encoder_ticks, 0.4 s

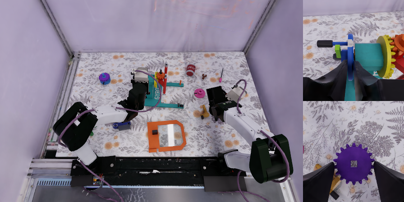R joints 14 69 38 -32 44 54, 276 -335 106, 52 -59 -62, -77 -64 -4, 66. L joints -49 95 46 35 -39 -7, 395 75 182, 99 -7 -13, -7 -100 0, 9. Camera -194 15 965, 51 2 -86, 1 -100 -1
2203,2836,2485,1688,2549,2663,66,1489,3126,2574,2448,1601,1965,9

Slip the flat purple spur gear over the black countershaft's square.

2294,2919,2714,1603,2448,2512,26,1489,3126,2574,2448,1601,1965,0
